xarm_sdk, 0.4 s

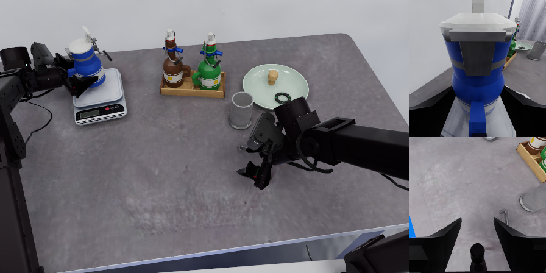R 279 -122 83, 31 56 -77, 88 -48 1, 65. L 621 283 97, 50 -82 -28, -86 -52 0, 74. Camera -117 14 717, 60 -6 -80, -10 -100 0
right.set_servo_cartesian([279.0, -122.2, 83.1, 179.5, -39.8, 61.4])
right.set_gripper_position(627)
left.set_servo_cartesian([621.4, 282.6, 97.0, -179.6, -73.6, -59.2])
left.set_gripper_position(716)

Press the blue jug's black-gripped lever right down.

right.set_servo_cartesian([279.1, -122.0, 83.0, 179.5, -39.7, 61.4])
right.set_gripper_position(640)
left.set_servo_cartesian([623.5, 281.3, 76.1, -181.4, -72.8, -57.5])
left.set_gripper_position(314)
